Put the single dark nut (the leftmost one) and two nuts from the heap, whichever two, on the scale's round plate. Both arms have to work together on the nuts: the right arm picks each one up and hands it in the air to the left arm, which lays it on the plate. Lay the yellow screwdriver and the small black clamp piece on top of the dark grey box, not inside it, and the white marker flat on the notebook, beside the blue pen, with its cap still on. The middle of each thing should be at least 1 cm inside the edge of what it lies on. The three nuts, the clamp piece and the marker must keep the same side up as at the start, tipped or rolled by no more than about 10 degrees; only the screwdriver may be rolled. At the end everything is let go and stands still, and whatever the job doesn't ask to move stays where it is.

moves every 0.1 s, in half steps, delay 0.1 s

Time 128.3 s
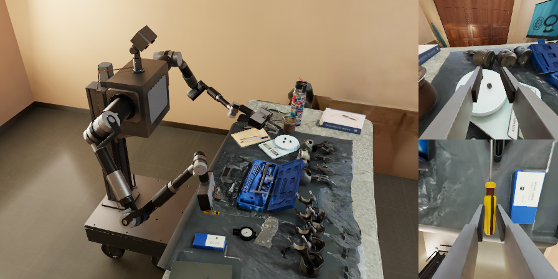C535 R502806545517599499486501401013e426793532 L604802710581524446444500417025e489787822 E500543

R483508403502498499504e469504488
R474510387502496499500e462506486
R463514377502498499490e458504485
R453514370502498499490e456504484
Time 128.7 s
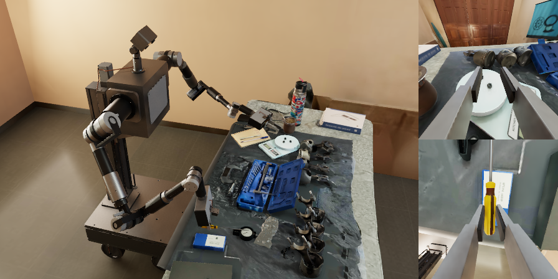C535 R498808522518598500489502401013e420794530 L604802711581524446444500417025e489787822 E500543

R442516369500496500504e455502482
R433516374e455500482
R430516383498498501490e458500485
R432514397498496501490e464498486
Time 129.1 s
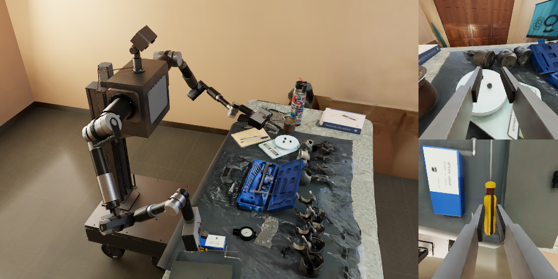C535 R485812496518598500492501400013e411795526 L604802711581524446444500417025e489787822 E500543

R440510418500498500504e469496488
R453506439500498500500e478496490
R471504465498498501490e486498494
R488502487e495498497
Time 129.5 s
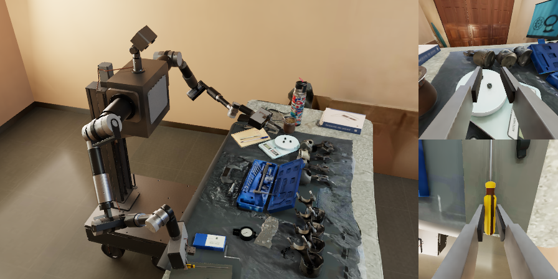C535 R475814482518598500494501400013e406794525 L604802710581524446444500417025e489787822 E500543

R498500499500502500504
hold
R500500500500500500490
hold
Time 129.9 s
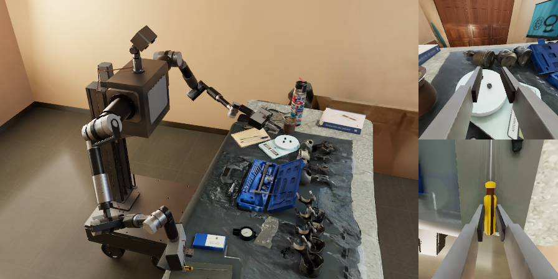C535 R474814482518598500494501400013e405795525 L604802710581524446444500417025e489787822 E500543

R499512498500500500504
R502524499
R500522500502500501490
R500514500
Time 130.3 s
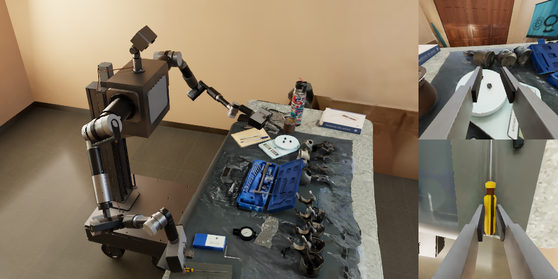C535 R475817482517598500494501400013e405795525 L604802710581524446444500417025e489787822 E500543

R500510500500498500504
R500508500
R498506501500500500516
R501502502500500500516
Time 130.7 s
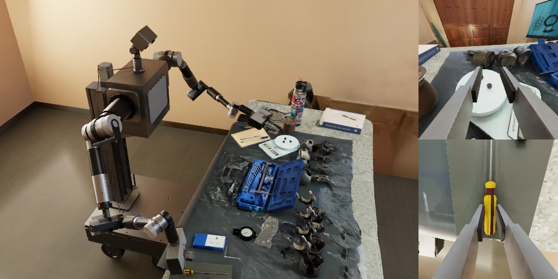C535 R475819481517598500494501400018e404796526 L604802710581524446444500417025e489787822 E500543

R500500500500500500506
hold
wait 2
R497474505
R492448509
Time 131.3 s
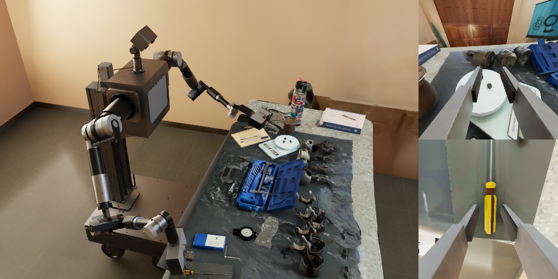C535 R474818482517599501495502400029e405795525 L604802710581524446444500417025e489787822 E500543

R494432521500500500505
R494426535500500500505
R501456523
R503488503
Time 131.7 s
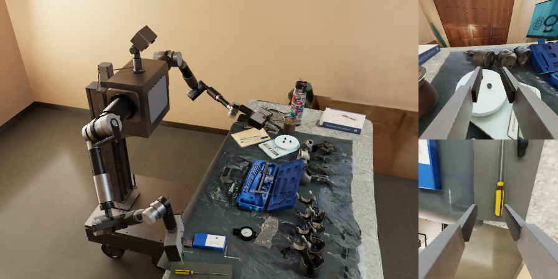C535 R473805488517598501495502400033e408793523 L604802710581524446444500417025e489787822 E500543

hold
hold
hold
hold
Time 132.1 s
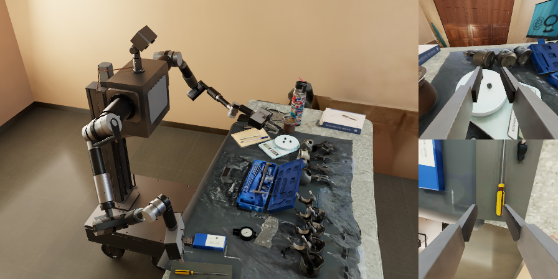C535 R473805488517598501495502400033e408793523 L604802710581524446444500417025e489787822 E500543

hold
hold
hold
hold
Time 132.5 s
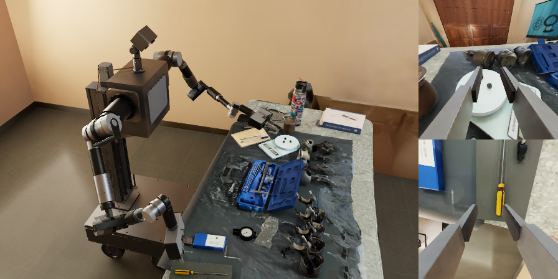C535 R473805488517598501495502400033e408793523 L604802710581524446444500417025e489787822 E500543

hold
hold
hold
hold
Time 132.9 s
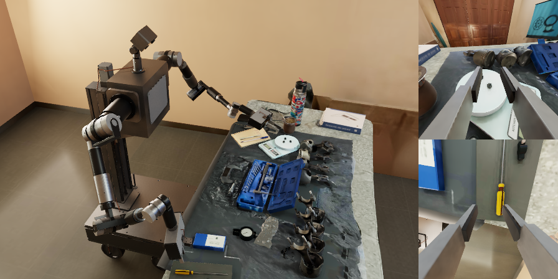C535 R473805488517598501495502400033e408793523 L604802710581524446444500417025e489787822 E500543

done
